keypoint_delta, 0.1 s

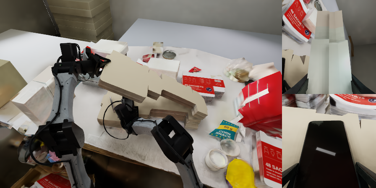R -78 712 543, -6 44 89, 100 -2 7, 78. L -173 425 598, 67 35 66, 45 -89 2, 45. Camera 817, 0 73 68, 100 0 0

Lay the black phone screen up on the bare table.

R502485491507496504492497502 L500496502481536502519458505
